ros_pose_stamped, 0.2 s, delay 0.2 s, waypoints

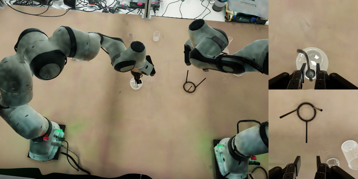R 414 -352 228, -1 -41 -91, 100 1 -2, 36. L 368 41 80, 0 0 -100, -93 -36 -1, 24. Camera -230 22 1211, 43 2 -90, 9 -100 2
right_pose: {position: {x: 0.4137, y: -0.3520, z: 0.2282}, orientation: {x: 0.688, y: 0.695, z: -0.153, w: 0.142}}
right_gripper: {position: 0.0359}
left_pose: {position: {x: 0.3685, y: 0.0413, z: 0.0800}, orientation: {x: -0.823, y: 0.568, z: -0.001, w: 0.003}}
left_gripper: {position: 0.0237}

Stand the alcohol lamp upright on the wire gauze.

right_pose: {position: {x: 0.4058, y: -0.3452, z: 0.2319}, orientation: {x: 0.682, y: 0.702, z: -0.160, w: 0.124}}
right_gripper: {position: 0.0355}
left_pose: {position: {x: 0.3684, y: 0.0412, z: 0.0807}, orientation: {x: -0.825, y: 0.565, z: 0.004, w: 0.002}}
left_gripper: {position: 0.0004}
